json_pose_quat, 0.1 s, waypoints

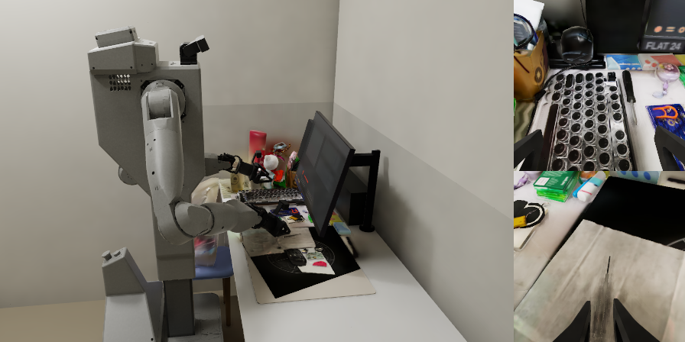R 455 -140 38, 74 36 -57, 39 -92 -6, 18. L 440 235 131, 92 -3 -38, -2 -100 2, 89. Camera 113 -1745 893, 13 93 -34, 99 -14 0
{"right": {"position": [0.455, -0.140, 0.038], "rotation": [0.120, -0.869, -0.165, -0.450], "gripper": 0.018}, "left": {"position": [0.440, 0.235, 0.131], "rotation": [0.015, 0.832, -0.002, 0.555], "gripper": 0.089}}

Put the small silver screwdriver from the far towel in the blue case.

{"right": {"position": [0.463, -0.136, 0.033], "rotation": [0.102, -0.876, -0.125, -0.455]}}
